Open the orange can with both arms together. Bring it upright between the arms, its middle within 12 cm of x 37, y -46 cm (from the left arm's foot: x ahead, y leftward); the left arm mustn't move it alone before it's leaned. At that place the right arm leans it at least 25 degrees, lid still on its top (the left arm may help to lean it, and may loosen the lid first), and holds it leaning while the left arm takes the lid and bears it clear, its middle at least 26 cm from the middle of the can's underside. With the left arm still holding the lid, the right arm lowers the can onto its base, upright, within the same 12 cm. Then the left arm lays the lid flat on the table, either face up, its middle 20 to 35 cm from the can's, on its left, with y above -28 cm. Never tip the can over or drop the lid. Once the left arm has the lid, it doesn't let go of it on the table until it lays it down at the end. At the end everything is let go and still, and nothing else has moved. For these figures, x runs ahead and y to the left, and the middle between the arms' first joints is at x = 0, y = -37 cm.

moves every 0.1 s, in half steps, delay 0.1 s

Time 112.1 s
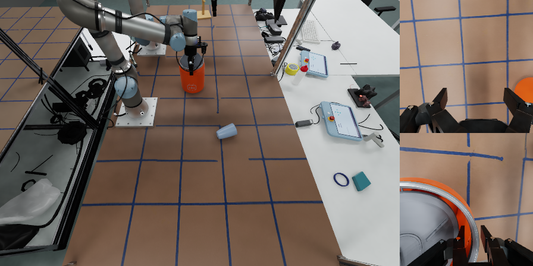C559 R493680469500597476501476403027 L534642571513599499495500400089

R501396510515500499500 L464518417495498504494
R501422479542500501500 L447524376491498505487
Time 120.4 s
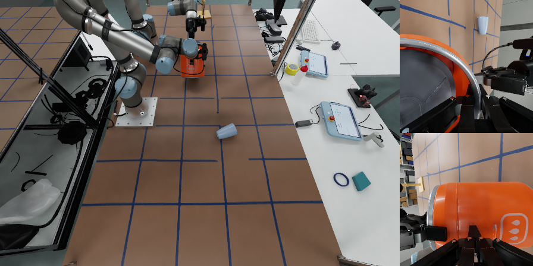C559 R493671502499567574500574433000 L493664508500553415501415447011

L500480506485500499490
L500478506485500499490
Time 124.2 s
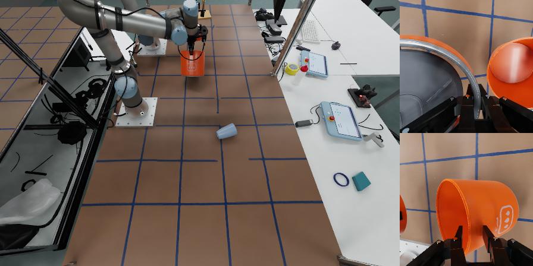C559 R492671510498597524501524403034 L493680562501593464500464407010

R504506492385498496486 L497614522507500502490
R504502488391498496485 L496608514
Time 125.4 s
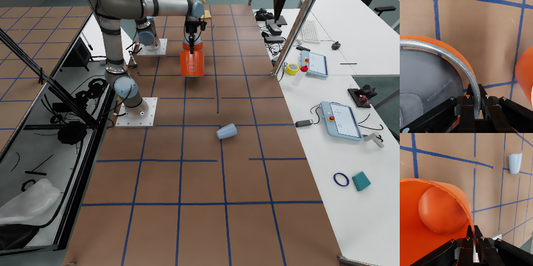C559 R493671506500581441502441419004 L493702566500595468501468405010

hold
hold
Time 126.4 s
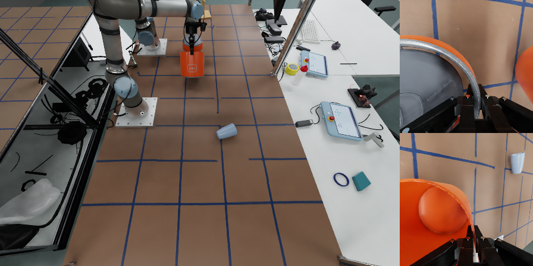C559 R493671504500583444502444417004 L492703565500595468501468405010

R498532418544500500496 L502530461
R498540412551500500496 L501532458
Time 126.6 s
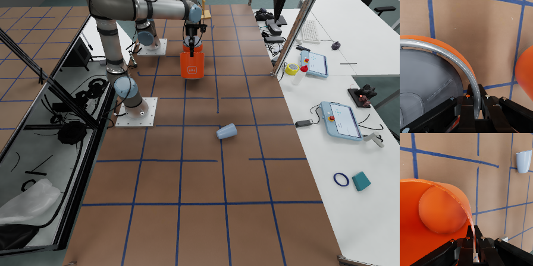C559 R493673500500587451502451413004 L492705563500595468501468405010

R498548410552500500496 L501534453
R497554408554500499496 L501536451
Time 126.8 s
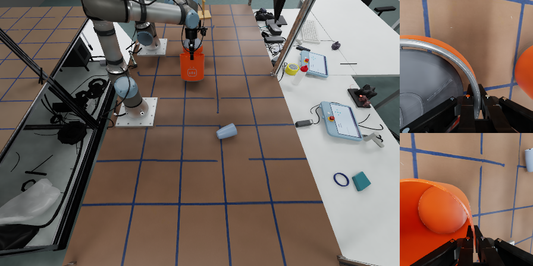C559 R493674496500590457502457410004 L492706561500595468501468405010

R499558414554500499496 L501536451
R498560418552500500496 L501534453
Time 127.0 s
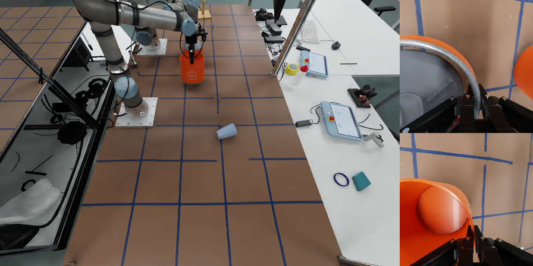C559 R493678489499596471502471404004 L492709557500595468501468405010

R498558429548500499496 L501532458
R498556437542500499496 L500528462
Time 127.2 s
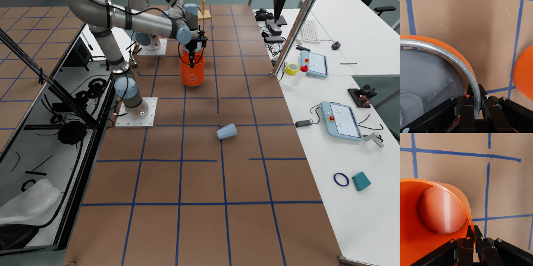C559 R493682484499598481502481402004 L492711554500595468501468405010

R499544452534500500496 L501522470
R498536463525500500496 L501518477
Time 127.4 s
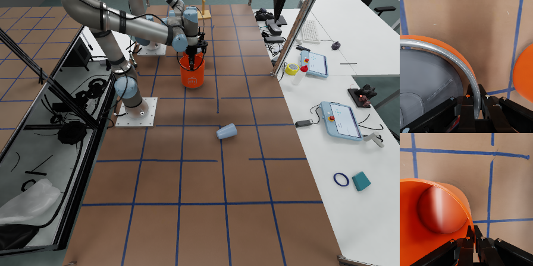C559 R493685480499600491502491400004 L492712552500595468501468405010

R498524475516500499496 L501512485
R499514484510500499496 L501506491
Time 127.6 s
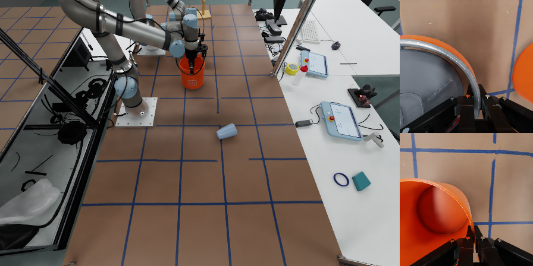C559 R493688478500600496502496400004 L492714550500595468501468405010

R499508492 L501504496
R498504494
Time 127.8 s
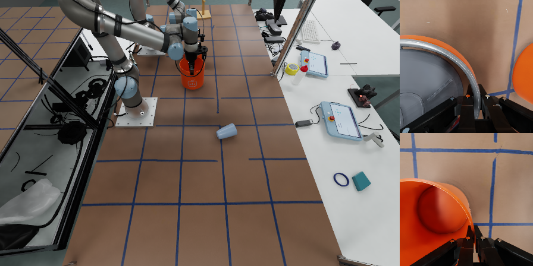C559 R493689477500600499502499400004 L492714550500595468501468405010

hold
hold
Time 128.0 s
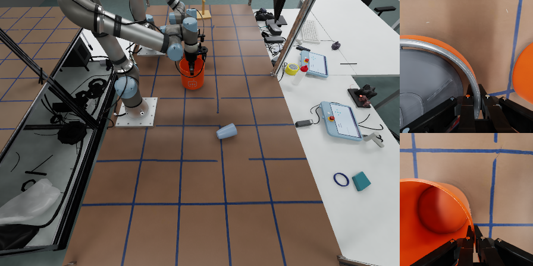C559 R493689477500600500502500400004 L492714550500595468501468405010

hold
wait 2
R497500499500502500532 L500510500
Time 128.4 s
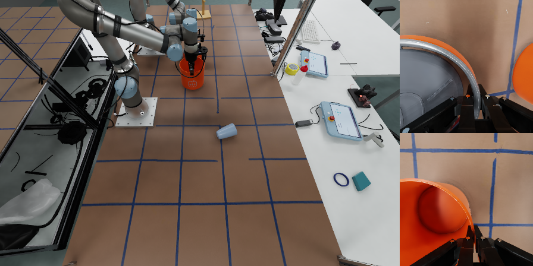C559 R493689477500600500502500400004 L492714550500595468501468405010

R500500500500500500532 L500520500
R500500500500500500532 L500530500
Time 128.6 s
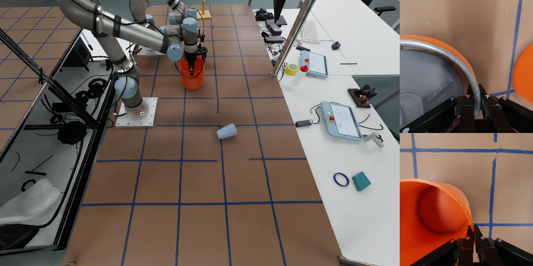C559 R493689476500600500502500400004 L492715550500595468501468405010

R500498500500500500532 L500538500
R500486500500500500523 L500536500
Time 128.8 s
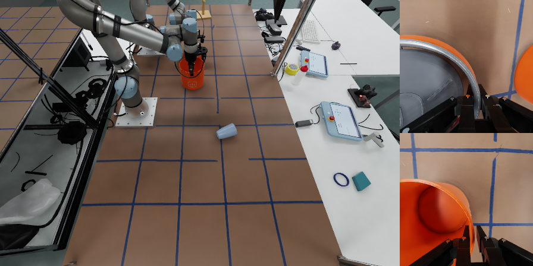C559 R493689476500600500502500400020 L492716550500595468501468405010

R501476502500500500509 L500534500
R502446499 L500528500
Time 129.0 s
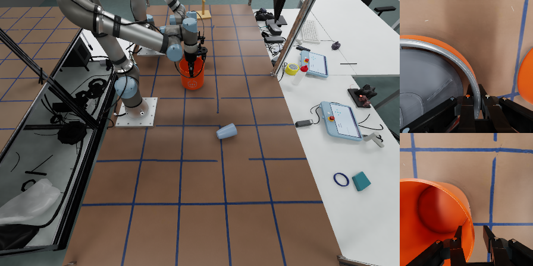C559 R492689476500600500502500400035 L492719550500595468501468405010

R503418497 L500524500
R504396467 L500516500500500500517
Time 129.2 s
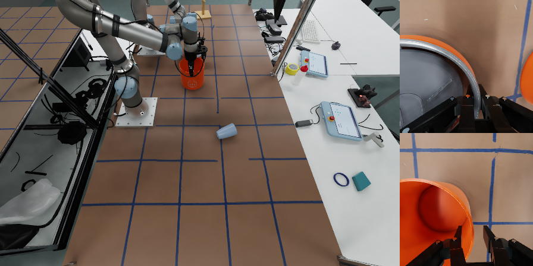C559 R492687476500600500502500400036 L493720550500595468501468405010

R504382436 L498510501500500500517
R502386411 L498506501500500500517
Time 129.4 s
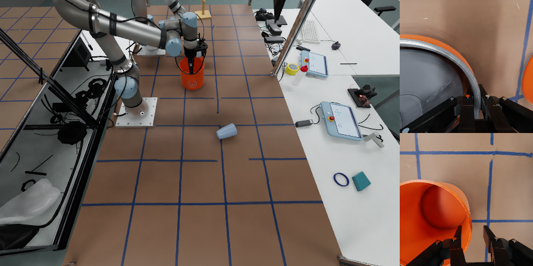C559 R493681475500600500502500400036 L493721550500595468501468405010

R502394396 L498502501500500500517
R502416409 L500502500500500500511
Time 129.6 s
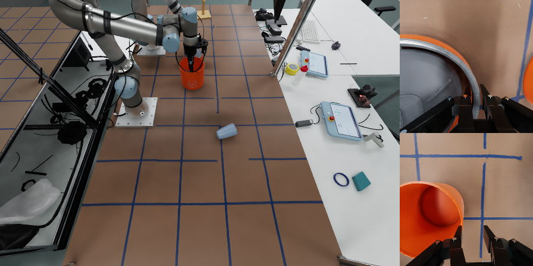C559 R493674470500600500502500400036 L492722550500595468501468405022

R500436424
R500458449
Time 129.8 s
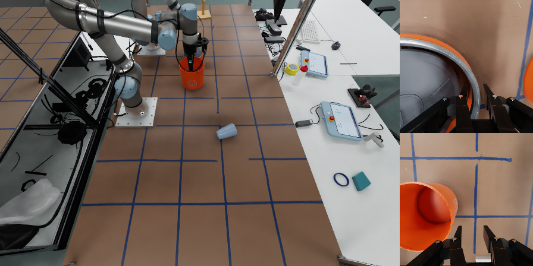C559 R493668464500600500502500400036 L492722550500595468501468405027

R501474470
R501486485
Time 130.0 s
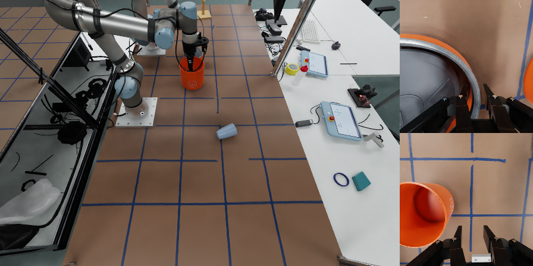C559 R493666461500600500502500400036 L492722550500595468501468405027

R502492493
R503496497
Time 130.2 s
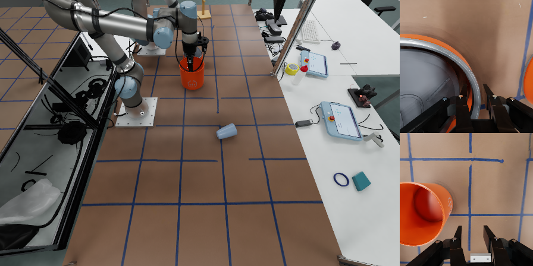C559 R493664459500600500502500400036 L492722550500595468501468405027

hold
hold
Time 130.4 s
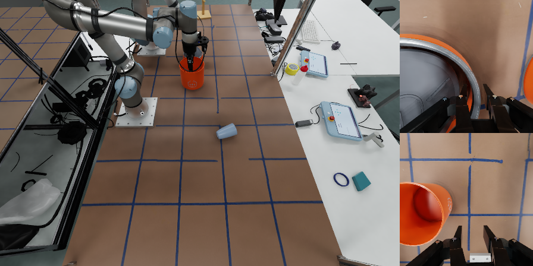C559 R493664459500600500502500400036 L492722550500595468501468405027

hold
R499502504
R499502504
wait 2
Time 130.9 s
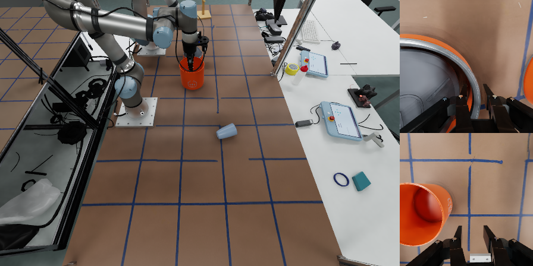C559 R493664459500600500502500400036 L492722550500595468501468405027

hold
hold
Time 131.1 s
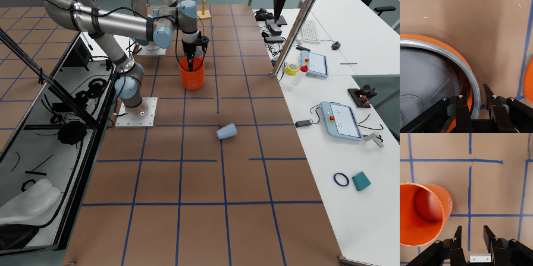C559 R493664459500600500502500400036 L492722550500595468501468405027

L499490504
L500482506
L501460515
L501440521
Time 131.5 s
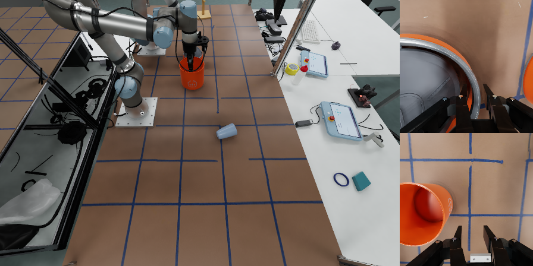C559 R493664459500600500502500400036 L492722550500595468501468405027

L500422525
L501408529
